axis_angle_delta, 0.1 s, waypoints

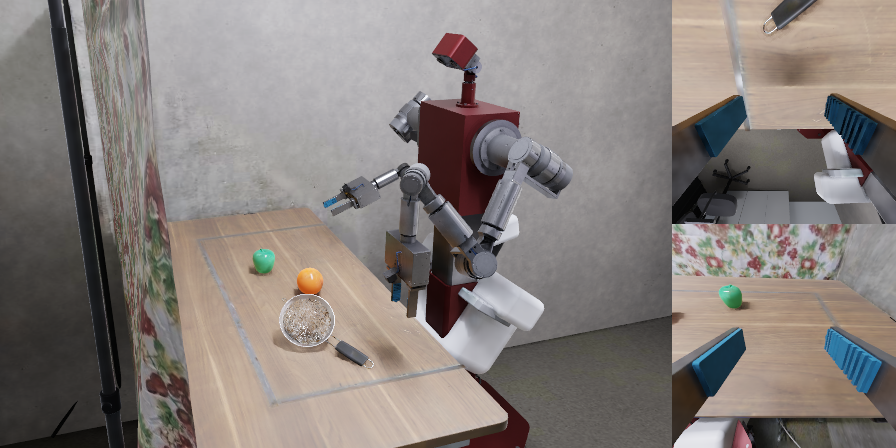R 282 -394 126, 92 -1 -38, 0 -100 3, 74. L 375 385 141, 1 -2 -100, 1 -100 2, 74. Camera 996 1615 844, -32 -88 -34, -94 34 0

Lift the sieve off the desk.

left position: 0.7 -0.3 -0.2; rotation: -0.15 -0.28 -0.95 3.5; gripper: 4.9
